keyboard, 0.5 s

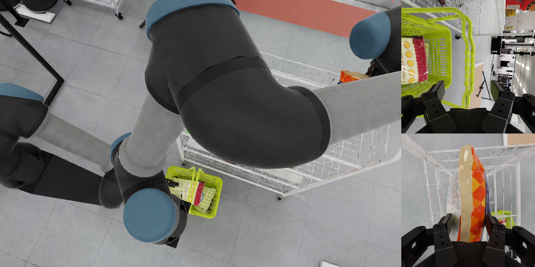R 466 626 365, 8 100 -5, -41 -1 -91, 49. L -138 1360 188, 91 35 -19, 35 -93 -7, 68. Camera 1710, 0 94 33, 100 0 0

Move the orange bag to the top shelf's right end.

R> f6 w1 x39
